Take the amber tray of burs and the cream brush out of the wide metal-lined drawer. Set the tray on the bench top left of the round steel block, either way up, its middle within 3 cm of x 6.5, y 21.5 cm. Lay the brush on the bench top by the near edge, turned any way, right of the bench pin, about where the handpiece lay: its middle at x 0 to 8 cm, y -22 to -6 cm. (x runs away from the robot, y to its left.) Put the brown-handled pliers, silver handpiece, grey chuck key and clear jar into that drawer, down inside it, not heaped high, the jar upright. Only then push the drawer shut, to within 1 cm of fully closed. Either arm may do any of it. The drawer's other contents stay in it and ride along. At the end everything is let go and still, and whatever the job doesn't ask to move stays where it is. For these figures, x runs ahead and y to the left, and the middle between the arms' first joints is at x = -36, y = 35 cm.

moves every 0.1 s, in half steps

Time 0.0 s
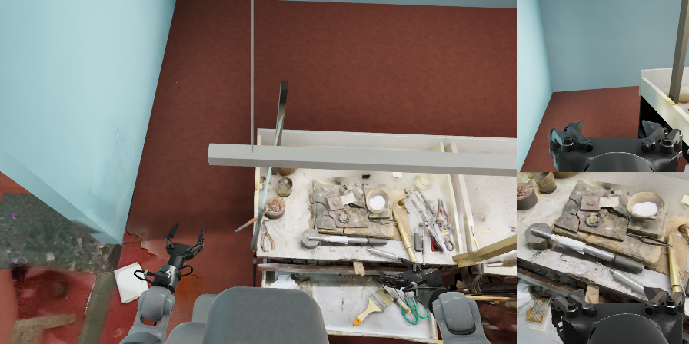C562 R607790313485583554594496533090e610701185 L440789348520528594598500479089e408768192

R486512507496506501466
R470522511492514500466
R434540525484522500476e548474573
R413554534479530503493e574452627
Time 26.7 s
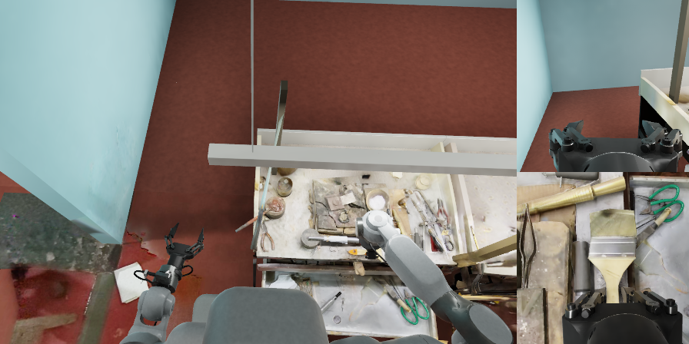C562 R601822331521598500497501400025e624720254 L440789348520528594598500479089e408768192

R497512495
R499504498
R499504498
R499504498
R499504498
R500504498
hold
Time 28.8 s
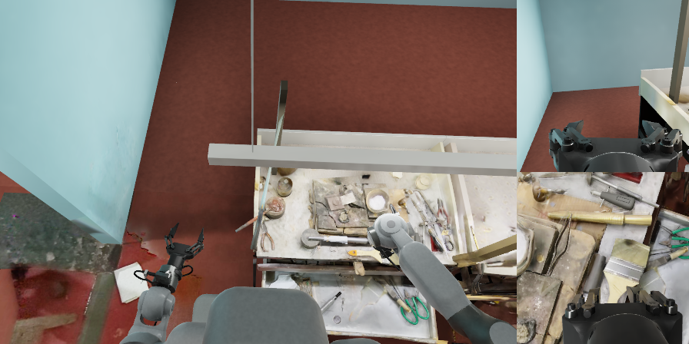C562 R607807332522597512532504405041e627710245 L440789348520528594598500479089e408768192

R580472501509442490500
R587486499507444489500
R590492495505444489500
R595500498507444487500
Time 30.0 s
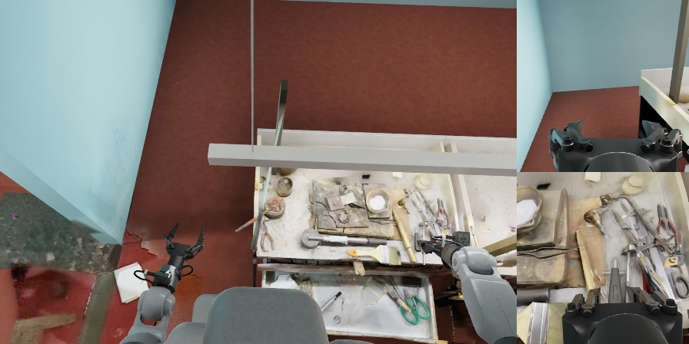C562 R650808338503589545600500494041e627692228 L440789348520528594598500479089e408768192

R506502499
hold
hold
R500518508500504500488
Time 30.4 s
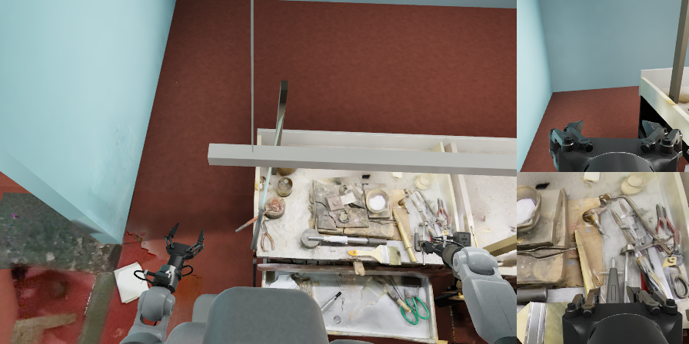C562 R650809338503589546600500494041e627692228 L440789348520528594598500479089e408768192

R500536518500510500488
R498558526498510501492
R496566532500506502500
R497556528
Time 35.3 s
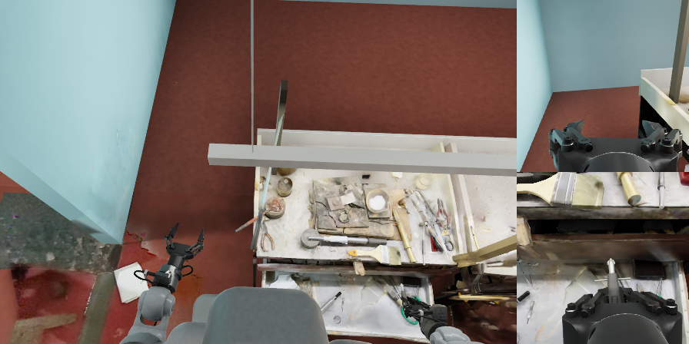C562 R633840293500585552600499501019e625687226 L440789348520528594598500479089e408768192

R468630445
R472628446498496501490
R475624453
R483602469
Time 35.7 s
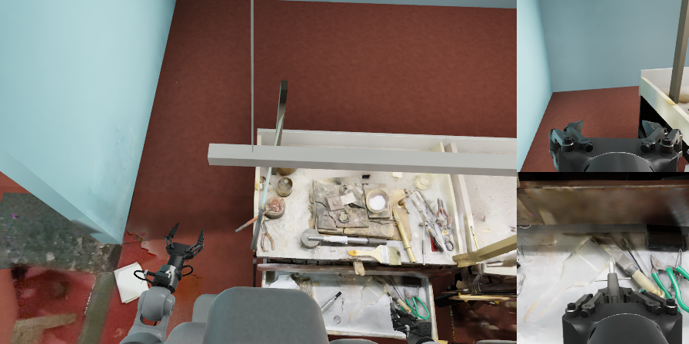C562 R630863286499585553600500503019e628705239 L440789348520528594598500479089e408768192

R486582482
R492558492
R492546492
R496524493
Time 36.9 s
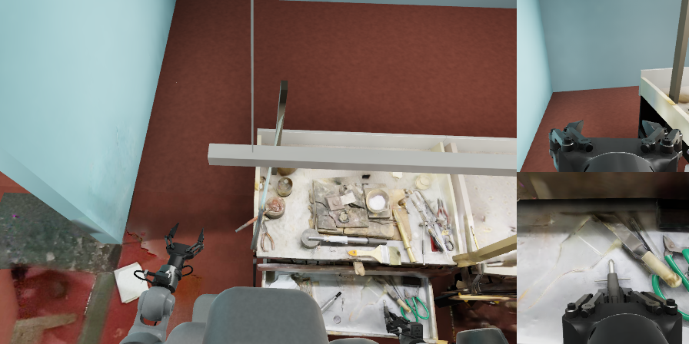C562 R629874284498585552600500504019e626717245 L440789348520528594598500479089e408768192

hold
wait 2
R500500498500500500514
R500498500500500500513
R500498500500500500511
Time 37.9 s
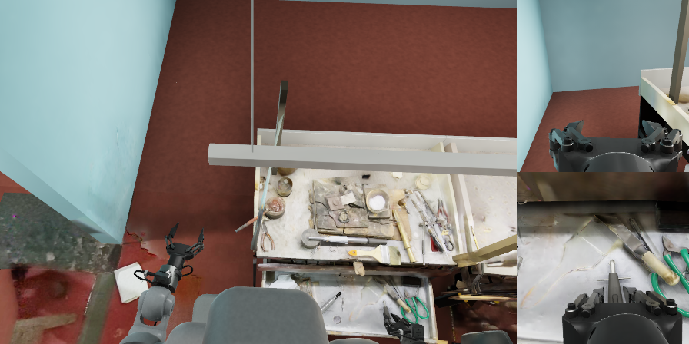C562 R628870282498586552600500504031e627712242 L440789348520528594598500479089e408768192

R465414502500498498500
R432412525500498500500
R414420541500498500500
R391426558501496502500
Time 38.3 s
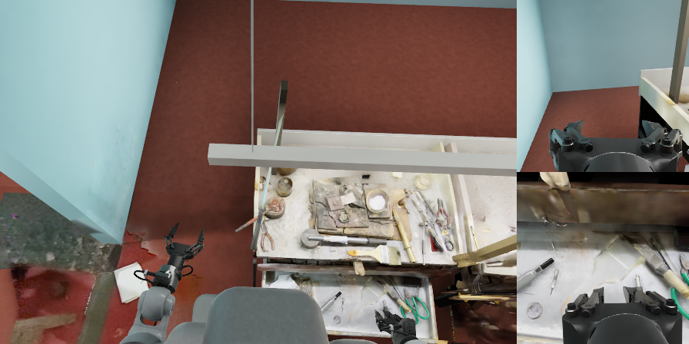C562 R613855285497587549600499507031e628699235 L440789348520528594598500479089e408768192

R389434557500496502500
R386436561
R387438559502496500500
R383442558500494502500
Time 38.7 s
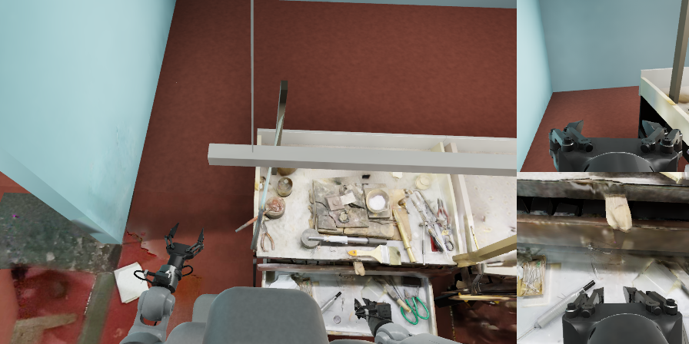C562 R591844295497588547600499509031e627696232 L440789348520528594598500479089e408768192

R381442559500494502500
R378444563500494502500
R374444562499494504500
R373442564501492504500
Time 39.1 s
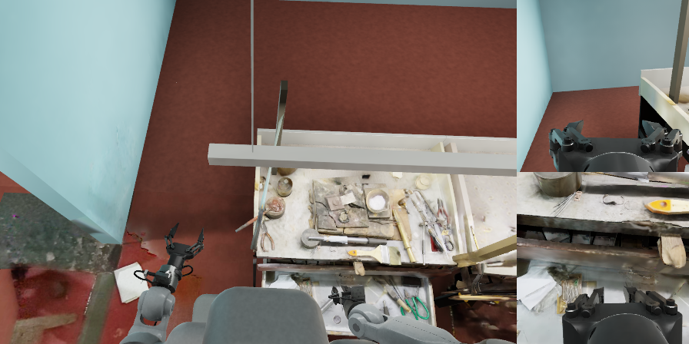C562 R569834304496590544599498512031e627702237 L440789348520528594598500479089e408768192

R374444562501492504500
R372444561501492504500
R367444562501492502500
R367444562501492502500
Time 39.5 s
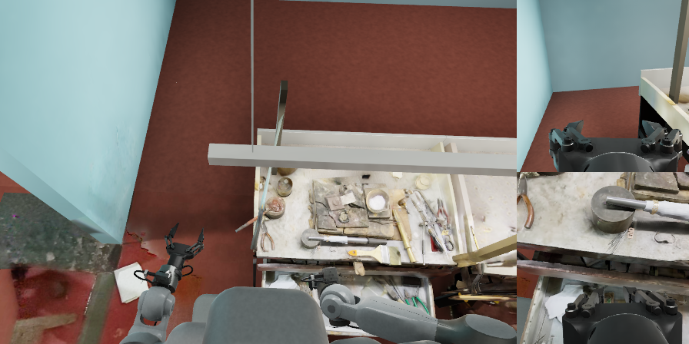C562 R547824314496591542599498514031e625715251 L440789348520528594598500479089e408768192

R364444561501490504500
R365444562501490504500
R365444562501492504500
R379448557501492504500
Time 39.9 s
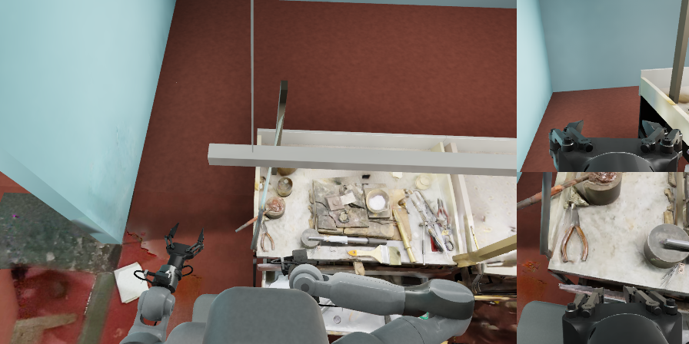C562 R524815324494592539598499518031e615729274 L440789348520528594598500479089e408768192

R391452552503492505500e429518612
R423464539503494503500e444498585
R447474530
R475486517
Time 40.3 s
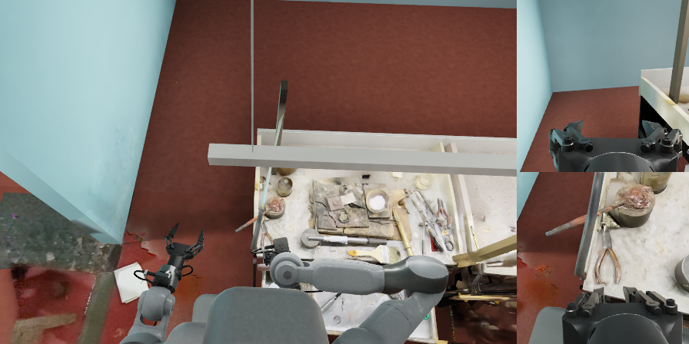C562 R510810330491591539598500521031e606731289 L440789348520528594598500479089e408768192

R490494508
R499496506
R499496506
R499496504
R499496504
R499496504
R499496504
R499496504
R499496504
hold
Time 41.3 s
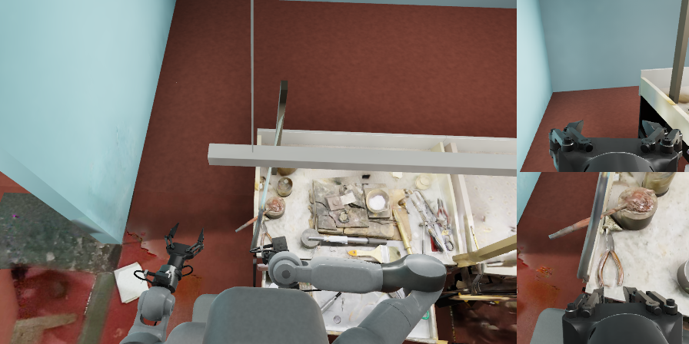C562 R510809330491591540598500521031e605731290 L440789348520528594598500479089e408768192

hold
hold
hold
R498518510498500500528
R496536517498500500528
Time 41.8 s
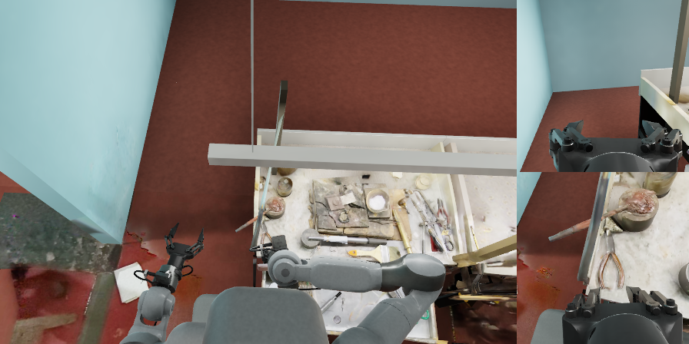C562 R509810332491591540598501521047e604731290 L440789348520528594598500479089e408768192

R494558523498500500518
R492572523e481510518
R496562517e483504519
R501544515
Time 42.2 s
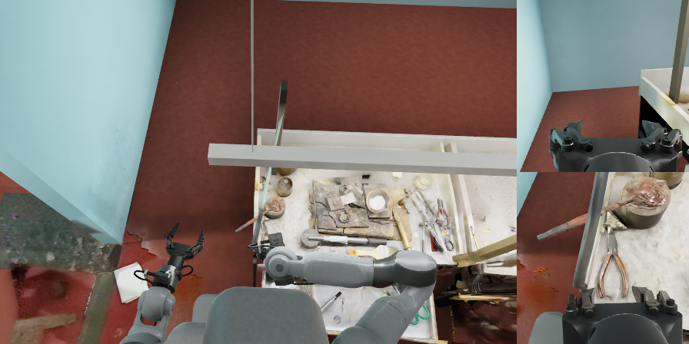C562 R508822337491591539598501521058e601733292 L440789348520528594598500479089e408768192

R500522508
R502512499
R499506496
R501506496
R501504496
R501504496
R501504496
R501504496
R501504496
R501504496
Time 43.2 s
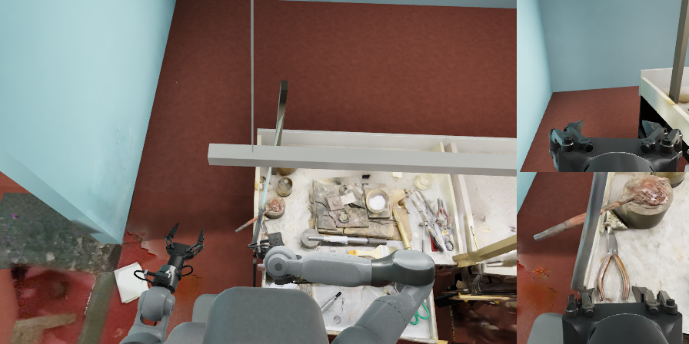C562 R508823338491592539598501521058e601734293 L440789348520528594598500479089e408768192

hold
hold
hold
hold
R500500500502500500460
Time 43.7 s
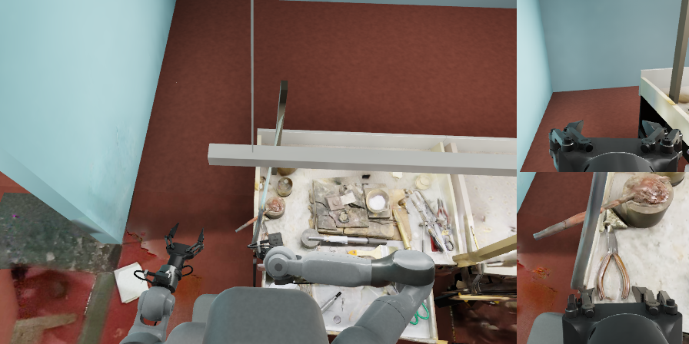C562 R508824338491591540598500521053e601734293 L440789348520528594598500479089e408768192

R500500500502500500460
R500502498500500500460
R500502498498500500460
R500500498498500500460
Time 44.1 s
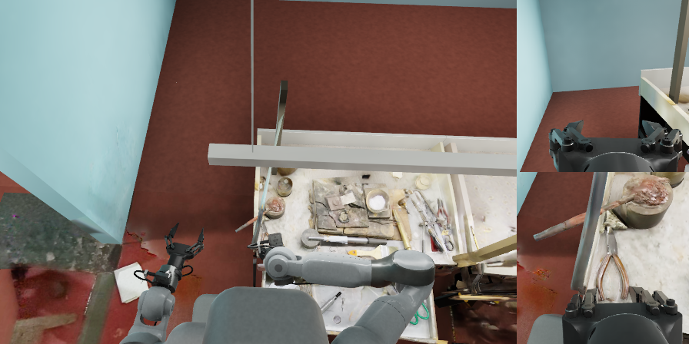C562 R508824338491591540598501521047e601734292 L440789348520528594598500479089e408768192

R506498485
R511494472
R516470469
R519448474
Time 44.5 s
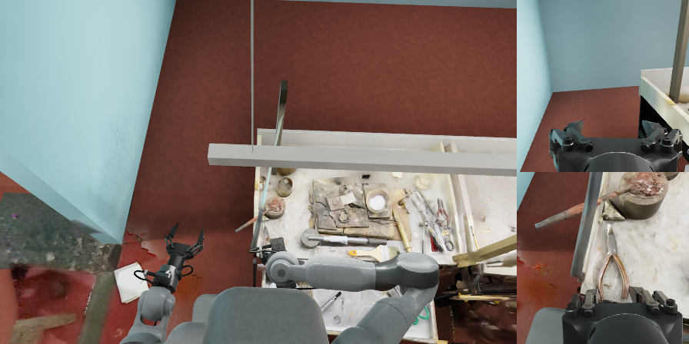C562 R510821332491592538598500521047e603732291 L440789348520528594598500479089e408768192

R513446489
R509458498e511466505
R506476501e504474509
R502488507
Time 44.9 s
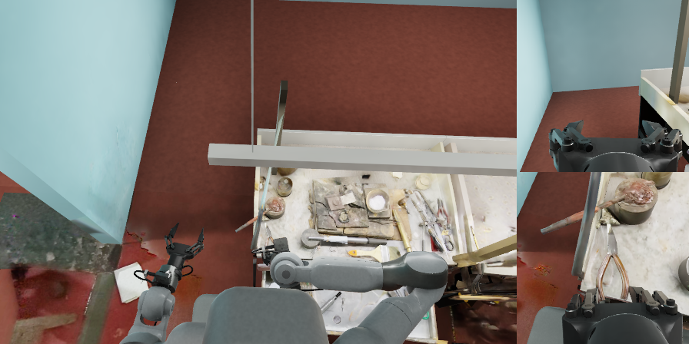C562 R511814331491592539598500521047e605728291 L440789348520528594598500479089e408768192

R501496502
hold
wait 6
R515496496
R533490492502496500490
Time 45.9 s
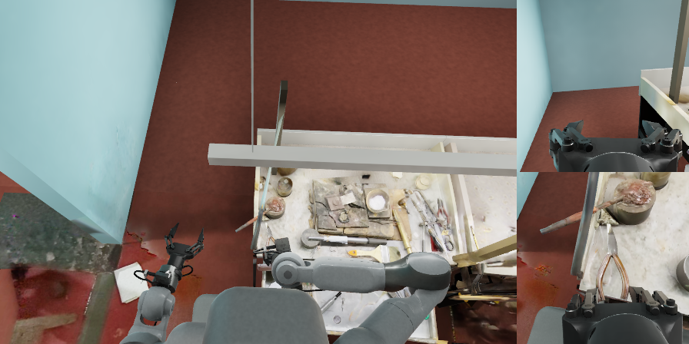C562 R513813330490591539598501522047e608725287 L440789348520528594598500479089e408768192

R568482484502494499490
R594476476500492498490
R618472471502492499490
R633468471502494499490
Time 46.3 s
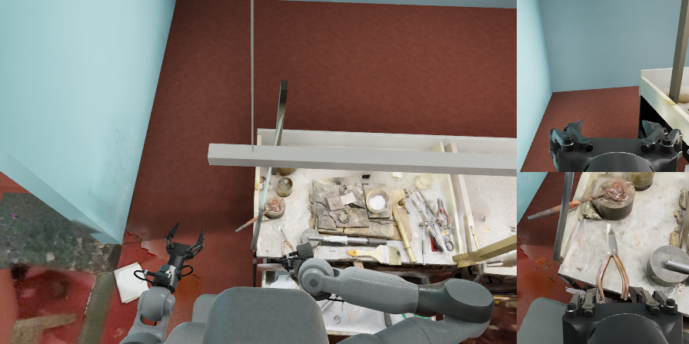C562 R529808325486591539595501531047e621715266 L440789348520528594598500479089e408768192

R641472462500494498490
R642474465502494499490
R643488455503494497490
R642498448501496496490
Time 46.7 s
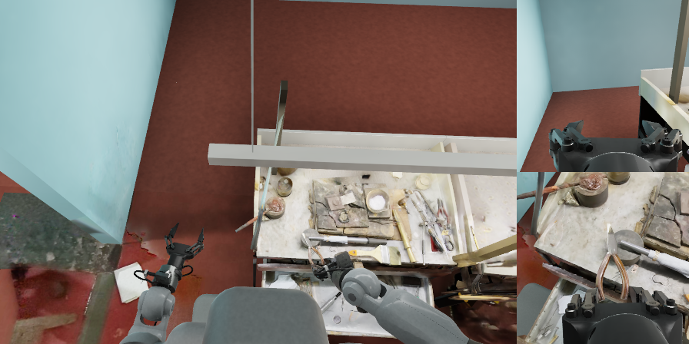C562 R550803319481590540592501540047e627701231 L440789348520528594598500479089e408768192

R634520432499496498490
R631534429501494496490
R614560414497494497490
R598576411497496497490
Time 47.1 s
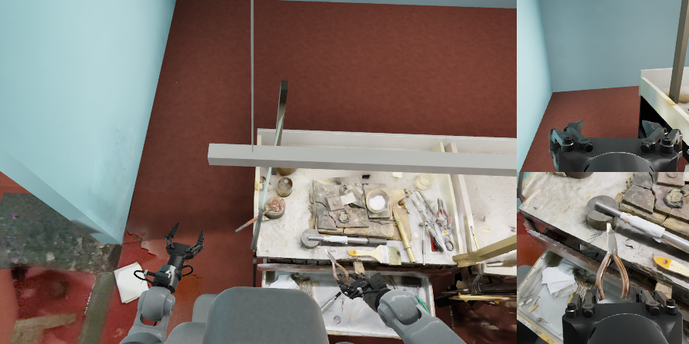C562 R574811304478588541588500548047e621688207 L440789348520528594598500479089e408768192

R580590408495494497490
R570598408494492499490
R565602419496492499490
R568606424494492499490
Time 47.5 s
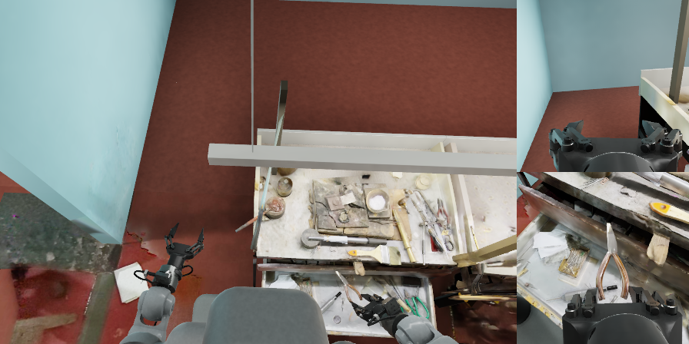C562 R587829290475589540584500554047e621685210 L440789348520528594598500479089e408768192

R568608440496490499490
R572612452496490499490
R573614464496490499490
R572616476497490497490
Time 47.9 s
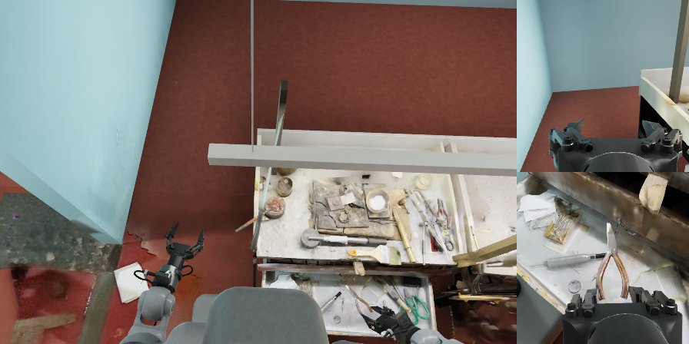C562 R602850282473588538581500558047e626694225 L440789348520528594598500479089e408768192

R560612484497492497490
R546610487496492499490
R522594487496494499490
R505578489497496497490
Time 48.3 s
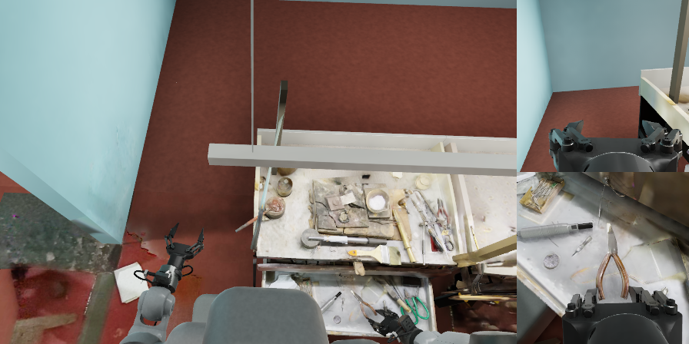C562 R611867282473589537580499560047e627707242 L440789348520528594598500479089e408768192

R494556490
R496544493
R499526494
R498512493
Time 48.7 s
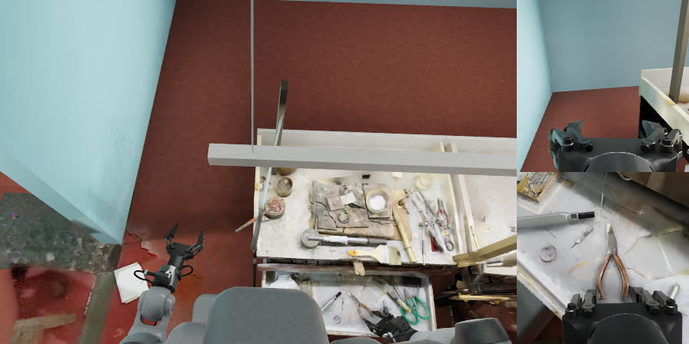C562 R609875281472589536579500561047e626715250 L440789348520528594598500479089e408768192

R501504496
R501504496
R501504496
R501504496
R501504496
R501504496
R501504496
R501504496
R501504496
R501504496
R501504496
R501504496498498500514
R501502496498498500513
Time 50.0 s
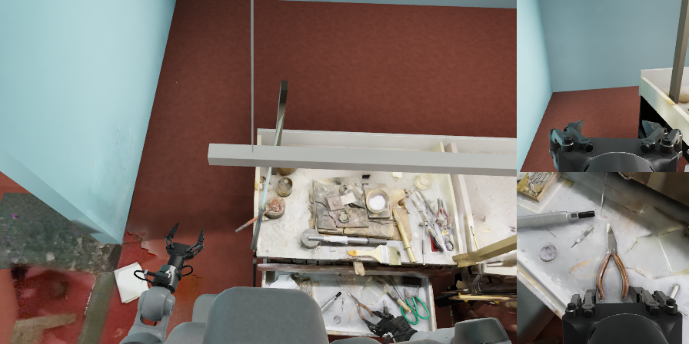C562 R609875281472589536579500562052e626715250 L440789348520528594598500479089e408768192

R501502496498500500511
R504500501
R509484498
R511470497
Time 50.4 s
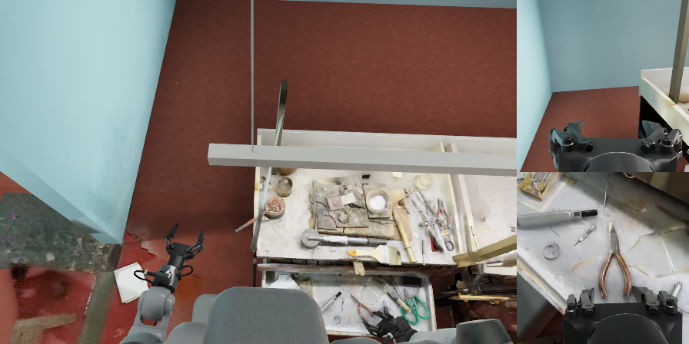C562 R609874279472590535578501562059e626713248 L440789348520528594598500479089e408768192

R491442502500506500500
R471422507498512500500
R431428529498522500500
R405448545497530497500
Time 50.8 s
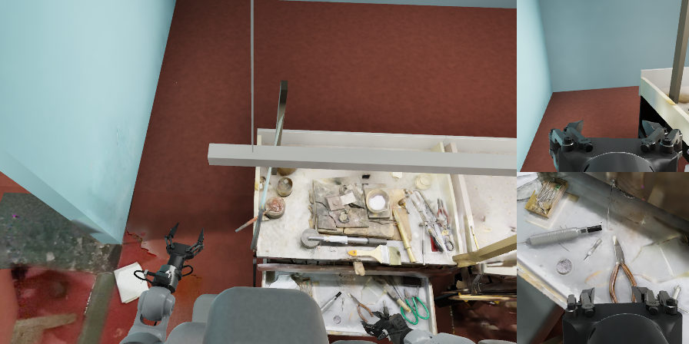C562 R602863280479592533585501552059e628703238 L440789348520528594598500479089e408768192

R376466554496530499500
R372476553496528501500
R366486550493524502500
R366490552494524501500
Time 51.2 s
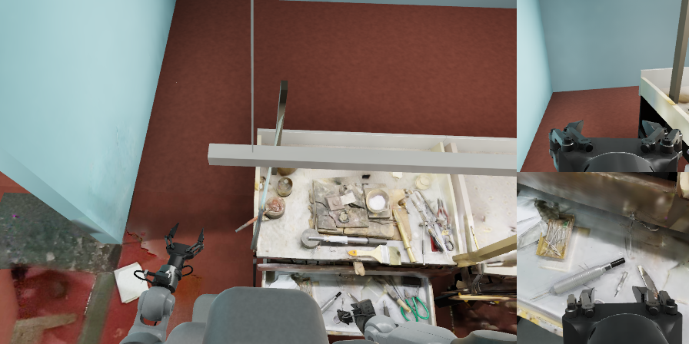C562 R580859289490594531595500531059e627707244 L440789348520528594598500479089e408768192

R364492553494524501500
R361496548491524502500
R374496545494520501500
R385496542496516501500
